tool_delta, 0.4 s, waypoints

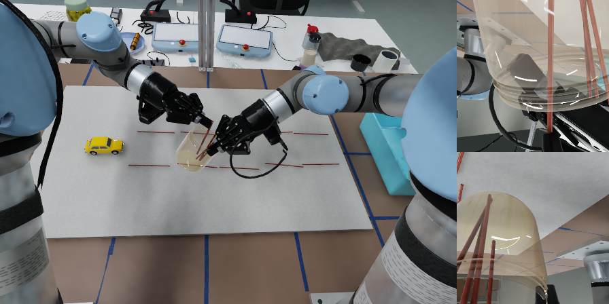R -3 541 426, -78 50 -37, 43 0 -90, 4. L -19 487 471, 85 23 -47, 42 23 88, 2. Camera 711, 6 79 62, 100 -7 0

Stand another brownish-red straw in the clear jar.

R500500499500500500496 L513499501500498501498
